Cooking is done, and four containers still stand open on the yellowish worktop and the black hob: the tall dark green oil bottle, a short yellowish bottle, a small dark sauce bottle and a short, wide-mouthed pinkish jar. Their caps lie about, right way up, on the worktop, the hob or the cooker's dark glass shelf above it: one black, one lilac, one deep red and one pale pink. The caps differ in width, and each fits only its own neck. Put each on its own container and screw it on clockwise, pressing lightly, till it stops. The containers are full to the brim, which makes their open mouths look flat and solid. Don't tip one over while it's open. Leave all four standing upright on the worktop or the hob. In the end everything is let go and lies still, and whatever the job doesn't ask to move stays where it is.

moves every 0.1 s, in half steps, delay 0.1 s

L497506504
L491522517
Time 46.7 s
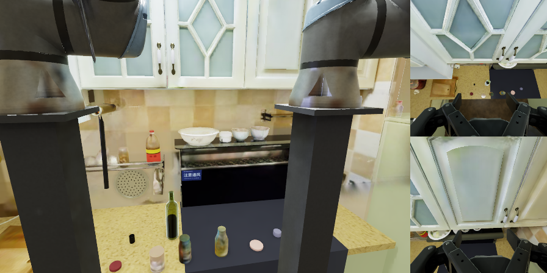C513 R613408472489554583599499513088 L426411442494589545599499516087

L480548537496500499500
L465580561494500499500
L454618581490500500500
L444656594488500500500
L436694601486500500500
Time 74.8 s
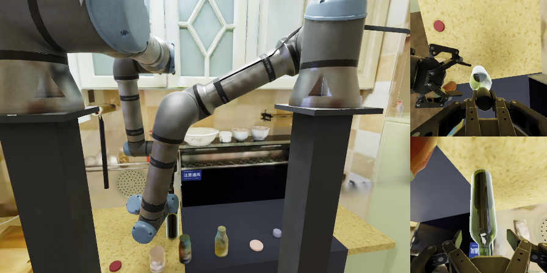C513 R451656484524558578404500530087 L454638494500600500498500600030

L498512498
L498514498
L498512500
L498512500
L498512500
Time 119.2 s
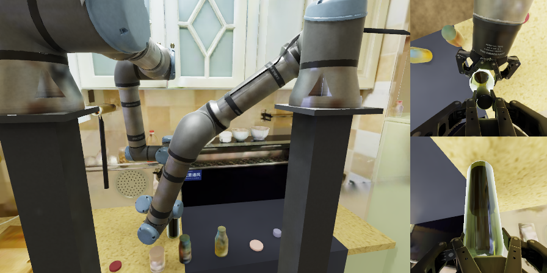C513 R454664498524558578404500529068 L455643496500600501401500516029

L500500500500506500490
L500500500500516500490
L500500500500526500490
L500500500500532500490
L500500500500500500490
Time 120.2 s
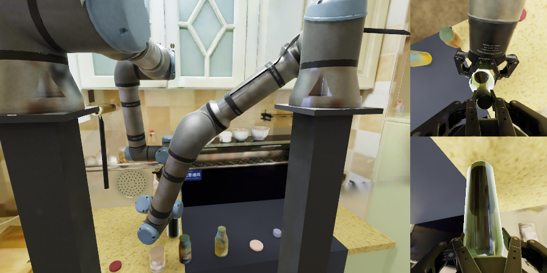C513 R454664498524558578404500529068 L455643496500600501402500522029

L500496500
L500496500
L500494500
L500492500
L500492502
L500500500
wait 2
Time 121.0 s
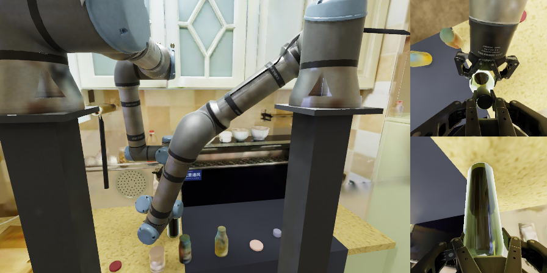C513 R454664498524558578404500529068 L455643495500600501402500521029

hold
R500500498500500500520 L500500500500500500529
R500500498500500500520 L500500500500500500529
R502500498500500500520 L500500500500500500529
R502500498500500500520 L500500500500500500529
R500500498500500500520 L500498500500500500528
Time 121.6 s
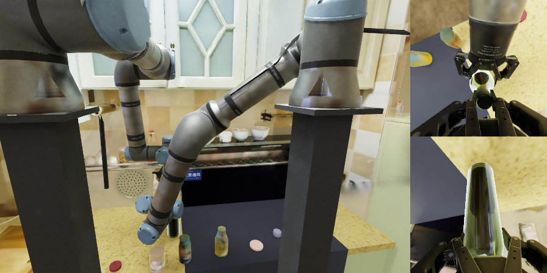C513 R455664498524558578404500529080 L455643495500600501402500521044

R500500498498500500507 L500500500500500500515
hold
hold
R500504498
R502504498
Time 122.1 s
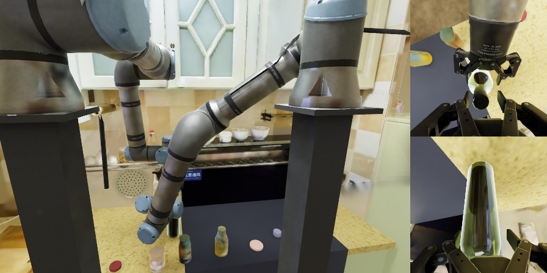C513 R454664498524558578404500529087 L455643495500600501402500521058

R502504498
R502504498
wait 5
R499498492
R490486474
R482468450
R473448429
R475438421
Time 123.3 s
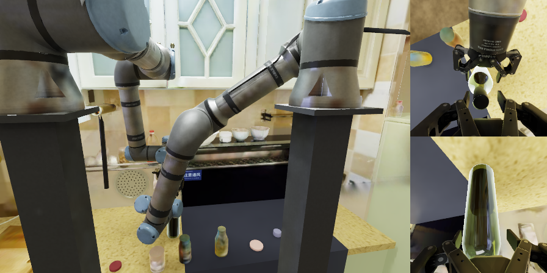C513 R454663495524558577404501530087 L455643495500600501402500521058

R482442428
R488456449
R493470468
R495484483
R495490491
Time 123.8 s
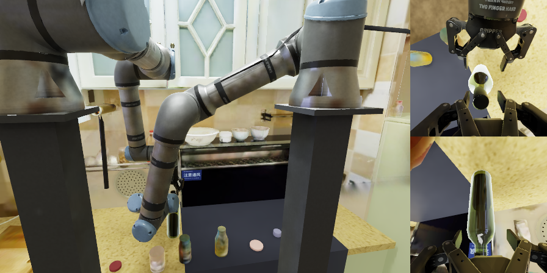C513 R451655486524558577404501530087 L455643495500600501402500521058

R497494495
R496496497
R496498499
R498498500
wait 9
L500454500500498500500
L500410500500494500500
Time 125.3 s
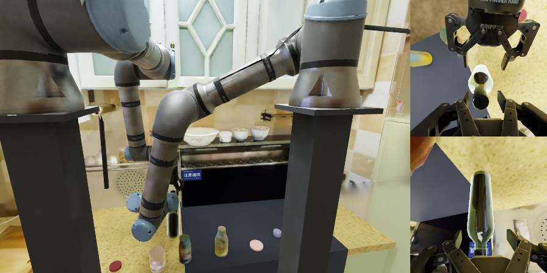C513 R451655485524558577404500529087 L455643495500600501402500521058

L500374502500480500511
L499350506500468500511
L499352506500454500511
L499358504500446500511
L499394504500456500505
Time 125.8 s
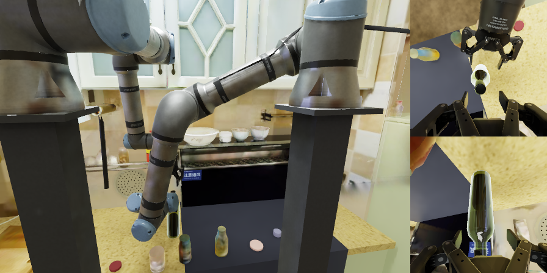C513 R451655485524558578404500529087 L455625495500600500400500507070

L499428504502470500500
L499458504502482500500
L499478504502492500500
L499488504
L499492506
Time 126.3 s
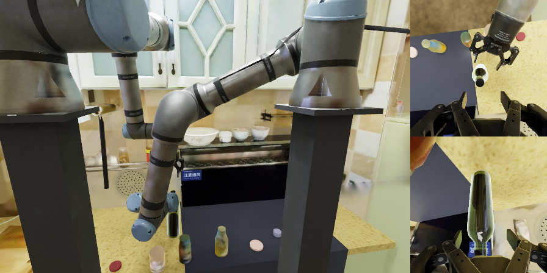C513 R451655485524558578404501529087 L455617494500600500400500494069

L499494506
L499494506
L499494506
L499494506
L499494506
L499496504
L499498504
hold
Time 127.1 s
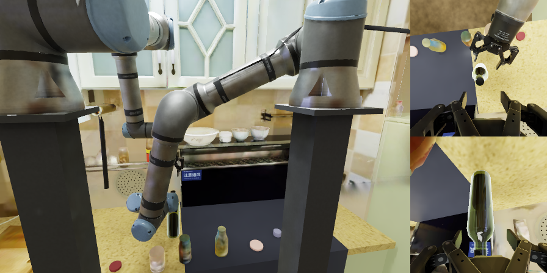C513 R451655485524558578404501529087 L455616495500600501400500494069

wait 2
R509508471504498499500
R534526408511490494500
R572540336524478492500
R611542287534466490500
R599532324530468491500
R608516338532464493500
